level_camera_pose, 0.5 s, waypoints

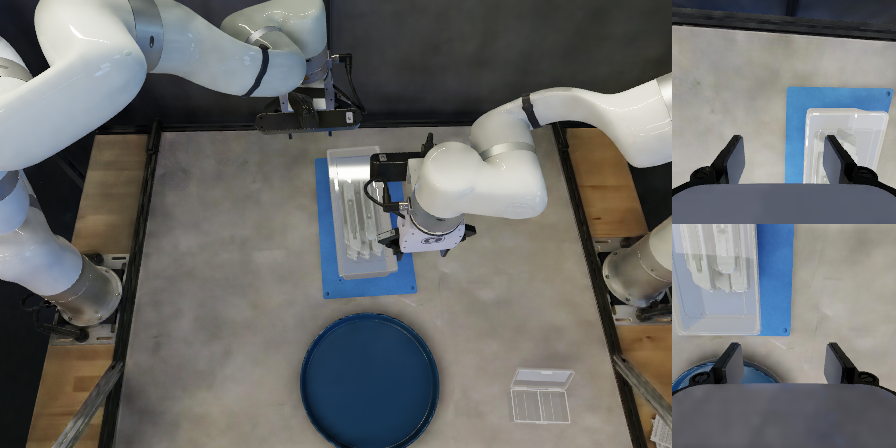R 142 824 343, 0 100 4, 100 0 9, 70. L -58 825 599, 0 100 -3, 100 0 9, 70. Camera 978, -1 90 43, 100 1 0
R535706336500600504600500509070 L486706400500600497600500509070

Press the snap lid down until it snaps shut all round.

R538705336500600504600500509070 L483705400500600497600500509069
